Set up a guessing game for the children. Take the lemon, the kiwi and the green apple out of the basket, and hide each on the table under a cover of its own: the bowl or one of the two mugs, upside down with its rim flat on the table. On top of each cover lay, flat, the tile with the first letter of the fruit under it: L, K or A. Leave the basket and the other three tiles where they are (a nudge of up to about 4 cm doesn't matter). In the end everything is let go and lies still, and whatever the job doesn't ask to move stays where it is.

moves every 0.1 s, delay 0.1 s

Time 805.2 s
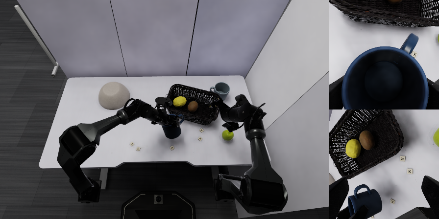C558 R560681358473583549550556434098 L508701358548587515586458472087

R464481514496508534500 L501450517484482478490
R464480515496508534500 L501450517483481478490
R465479515495508535500 L500451517483481478490
R466478516495509535500 L500451516482480478490
R467478516495509534500 L500452516482480478490
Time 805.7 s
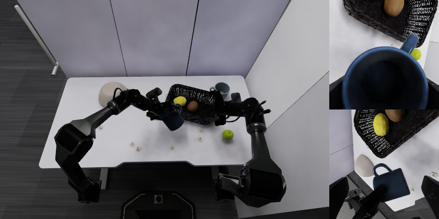C558 R546673364444565551514569429098 L506691364564576506576435510087

R470481514495508531500 L499452515482480478490
R473485512495507528500 L499451515482481478490
R480490510496506521500 L499451515482481478490
R487494509497505516500 L498450514482481478490
R494498507497504510500 L501450512482481479490
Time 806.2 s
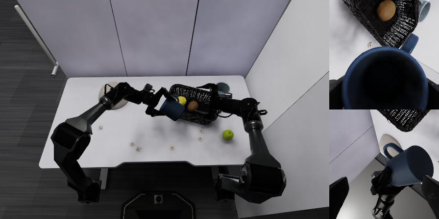C558 R537666368430545555486567427099 L504683370579561506550430551087

R497502505497503506500 L503450510483482479490
R499503504498502503500 L507455507486485482490
R500504503498502503500 L511459505490488484490
R500504503498502503500 L513466503495491488490
R500505503498502502500 L513470501499494491490
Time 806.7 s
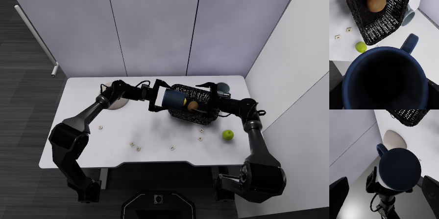C558 R536665368429543556483566427098 L506675373587549511527437573087

R501504503 L511474499501497494490
R501502502 L507476498502499495490
L503476499503499496490
L502476500504499496490
L502476500504499496490
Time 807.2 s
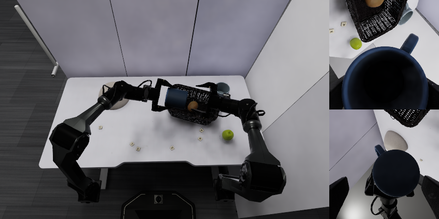C558 R536666369429543556481565426098 L509674373587547512522440577087

L502477500504499496490
L502479500504500497490
L502484500503500497490
L501490499
L500497499
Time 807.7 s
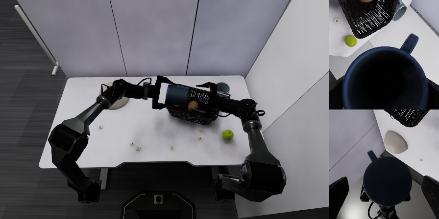C558 R536666369429543556481565426099 L509669373589543514520436574087

hold
hold
hold
hold
hold
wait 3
